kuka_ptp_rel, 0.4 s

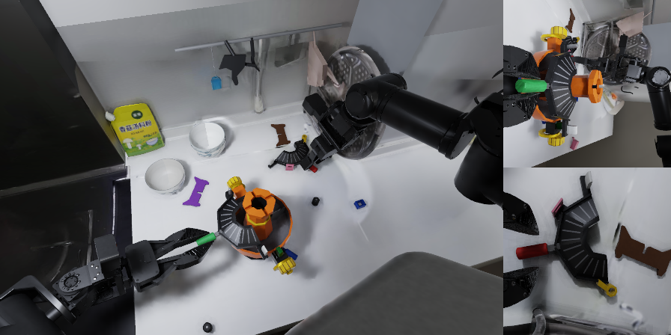R joints -90 -30 99 -51 -106 64 -9, 591 -242 23, 20 9 -98, 29 -96 -3, 44. L joints -117 75 -157 -115 65 -29 -27, 377 120 164, 24 -94 -26, -97 -25 0, 17. Camera 143 81 766, 54 -15 -83, -26 -97 0

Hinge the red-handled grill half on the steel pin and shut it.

R: PTP_REL {A1 0.47, A2 0.72, A3 0.36, A4 1.21, A5 1.00, A6 -0.47, A7 1.63}
R: GRIP(0.0)
L: GRIP(0.0)
